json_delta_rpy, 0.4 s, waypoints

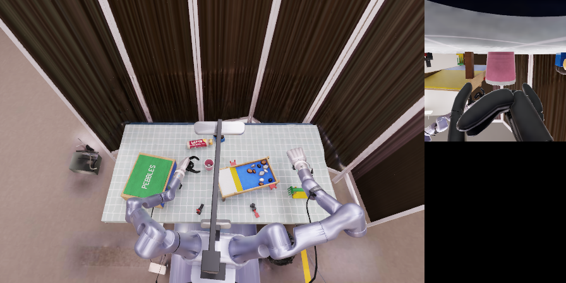R 438 -407 229, -4 17 -98, 98 20 0, 44, tips -32 91 115, -50 126 136, -43 80 79, -55 82 65, -70 76 55. L 480 117 57, 14 -97 -21, 99 15 -1, 74, tips 32 80 128, 50 139 140, 44 69 83, 55 73 67, 70 70 57. Camera -106 -2 1348, 51 3 -86, 4 -100 -1

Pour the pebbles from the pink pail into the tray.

{"right": {"position": {"x": -0.2, "y": 0.2, "z": -0.3}, "grip": 0.49, "thumb": {"thumb_x": 0.2, "thumb_y": 0.3, "thumb_z": -0.5}, "index": {"index_x": 0.0, "index_y": -0.6, "index_z": -0.1}, "little": {"little_x": 0.1, "little_y": 0.0, "little_z": -0.1}}, "left": {"position": {"x": 8.3, "y": -8.3, "z": -0.5}, "rotation": {"roll": -6.7, "pitch": -1.6, "yaw": 3.0}, "grip": 0.82, "thumb": {"thumb_x": -0.1, "thumb_y": 0.3, "thumb_z": -0.2}, "index": {"index_x": 0.0, "index_y": -0.4, "index_z": 0.0}}}
